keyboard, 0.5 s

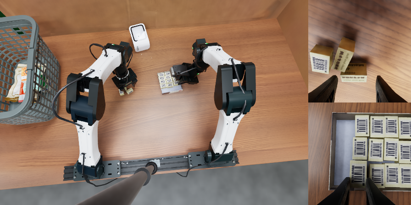R 119 786 373, -48 87 -10, -19 1 98, 19. L -136 788 340, 12 97 -20, 83 1 56, 45. Camera 824, -1 95 32, 100 1 0

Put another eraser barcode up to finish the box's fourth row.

R> w2 x7 L> a1 f4 s2 k1 x1
